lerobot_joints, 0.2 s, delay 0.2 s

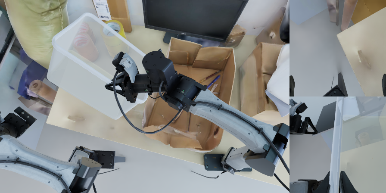R joints 54 96 92 -13 -31 14, 222 149 363, 6 97 -23, 92 -14 -36, 10. L joints 67 59 85 -86 7 12, 96 484 292, 31 41 -86, 80 -60 0, 98. Camera 2 -4 852, 35 8 -93, 2 -100 -7
{"right_j1.pos": 54.4, "right_j2.pos": 95.6, "right_j3.pos": 92.3, "right_j4.pos": -12.8, "right_j5.pos": -31.1, "right_j6.pos": 13.5, "right_grip.pos": 10, "left_j1.pos": 66.8, "left_j2.pos": 58.8, "left_j3.pos": 85.0, "left_j4.pos": -86.2, "left_j5.pos": 6.9, "left_j6.pos": 12.0, "left_grip.pos": 100}

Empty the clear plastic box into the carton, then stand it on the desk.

{"right_j1.pos": 60.2, "right_j2.pos": 103.8, "right_j3.pos": 100.9, "right_j4.pos": -20.3, "right_j5.pos": -21.6, "right_j6.pos": -1.5, "right_grip.pos": 0, "left_j1.pos": 66.8, "left_j2.pos": 58.8, "left_j3.pos": 85.0, "left_j4.pos": -86.2, "left_j5.pos": 6.9, "left_j6.pos": 12.0, "left_grip.pos": 100}
